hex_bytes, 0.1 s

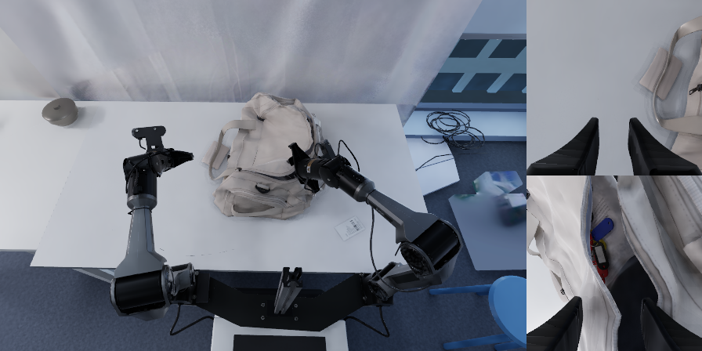R 92 762 476, -37 77 52, 47 64 -61, 41. L -286 692 472, -8 76 64, 99 0 12, 21. Camera 945, -1 86 51, 100 1 0

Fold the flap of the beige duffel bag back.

7CD7B07E68367E87A5939800800800800800800C88
